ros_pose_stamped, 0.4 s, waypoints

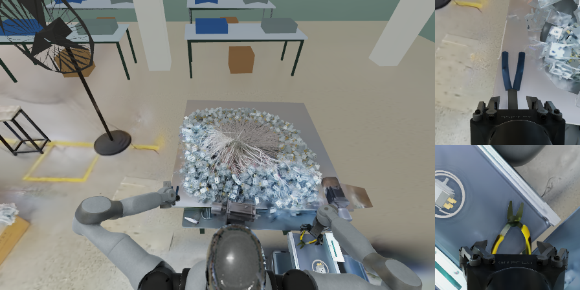R 324 -504 28, 0 1 -100, 73 68 0, 90. L 528 317 78, 45 6 -89, 14 -99 0, 51. Camera -129 46 1280, 69 0 -72, 2 -100 2
right_pose: {position: {x: 0.3237, y: -0.5036, z: 0.0276}, orientation: {x: -0.399, y: -0.917, z: -0.002, w: 0.003}}
right_gripper: {position: 0.0903}
left_pose: {position: {x: 0.5279, y: 0.3174, z: 0.0781}, orientation: {x: -0.970, y: -0.069, z: -0.232, w: 0.015}}
left_gripper: {position: 0.0508}

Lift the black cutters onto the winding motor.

right_pose: {position: {x: 0.3259, y: -0.5040, z: 0.0192}, orientation: {x: -0.399, y: -0.917, z: -0.001, w: 0.001}}
right_gripper: {position: 0.0904}
left_pose: {position: {x: 0.5280, y: 0.3175, z: 0.0734}, orientation: {x: -0.970, y: -0.068, z: -0.232, w: 0.015}}
left_gripper: {position: 0.0501}
